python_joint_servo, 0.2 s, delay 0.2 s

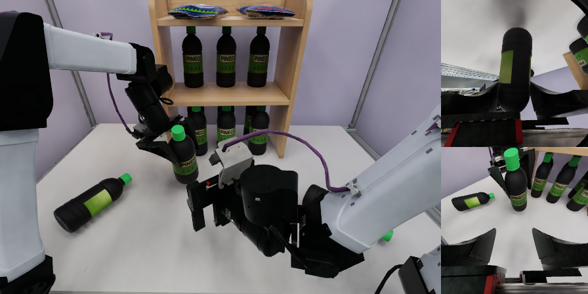R joints 73 91 25 55 38 6, 208 31 123, 82 56 -13, 57 -82 1, 87. L joints -18 112 96 -71 23 -75, 325 96 143, -7 -39 -92, 84 -51 16, 66. Camera -137 7 459, 84 0 -54, 0 -100 1
right.servo_j([1.278, 1.583, 0.444, 0.959, 0.662, 0.110])
right.gripper.move(0.087)
left.servo_j([-0.319, 1.954, 1.671, -1.234, 0.404, -1.317])
left.gripper.move(0.066)

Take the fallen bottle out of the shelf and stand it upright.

right.servo_j([1.278, 1.583, 0.444, 0.961, 0.662, 0.111])
left.servo_j([-0.315, 1.989, 1.566, -1.241, 0.493, -1.350])
left.gripper.move(0.026)
